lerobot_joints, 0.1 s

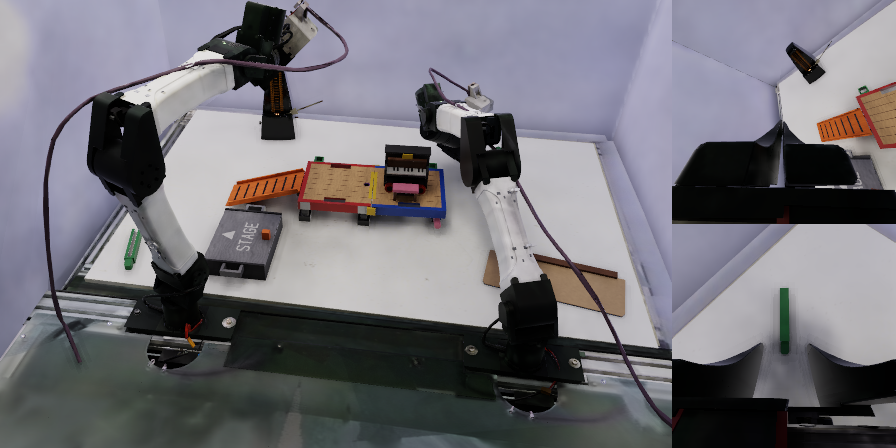R joints 19 152 131 -36 53 50, 602 -230 35, 57 -65 -50, -75 -66 0, 70. L joints -24 77 79 -25 -31 33, 391 240 332, 93 15 -34, -13 -72 -68, 0. Camera -714 -79 863, 77 11 -63, 14 -99 0
{"right_j1.pos": 18.7, "right_j2.pos": 151.5, "right_j3.pos": 131.3, "right_j4.pos": -35.8, "right_j5.pos": 52.8, "right_j6.pos": 50.1, "right_grip.pos": 77, "left_j1.pos": -24.4, "left_j2.pos": 76.7, "left_j3.pos": 78.8, "left_j4.pos": -25.4, "left_j5.pos": -30.8, "left_j6.pos": 33.2, "left_grip.pos": 0}

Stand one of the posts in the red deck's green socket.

{"right_j1.pos": 17.8, "right_j2.pos": 152.1, "right_j3.pos": 131.0, "right_j4.pos": -33.5, "right_j5.pos": 51.6, "right_j6.pos": 48.4, "right_grip.pos": 44, "left_j1.pos": -24.4, "left_j2.pos": 76.7, "left_j3.pos": 78.8, "left_j4.pos": -25.4, "left_j5.pos": -30.8, "left_j6.pos": 33.2, "left_grip.pos": 0}
